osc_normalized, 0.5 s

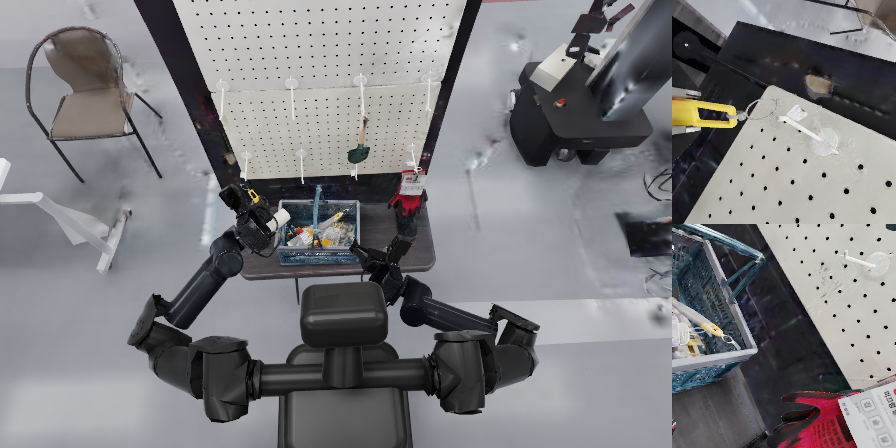R 431 -93 273, 88 18 -45, -8 -86 -50, 107. L 535 243 364, 81 11 -58, 37 -85 36, 20. Camera -81 -1 1400, 46 1 -89, -2 -100 -2

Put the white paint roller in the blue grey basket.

[0.000, 0.000, 0.000, 0.000, 0.000, 0.000, -0.99, 0.186, -0.408, -0.673, -0.521, 0.454, 0.112, 1.00]
